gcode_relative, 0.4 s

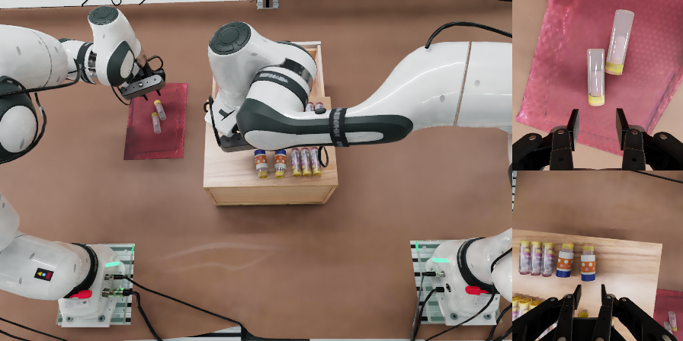R 291 47 258, -10 -8 -99, -10 99 -7, 38. L 554 391 70, -1 0 -100, -37 93 0, 41. Camera -50 27 1046, 32 2 -95, -1 -100 -3

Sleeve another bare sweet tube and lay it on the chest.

T1 G91 G1 X107.1 Y-1.4 Z5.4 A5.9 B-4.8 C-5.3 S38.9
T2 G91 G1 X-0.4 Y0.4 Z-0.7 A0.0 B0.0 C0.0 S41.5
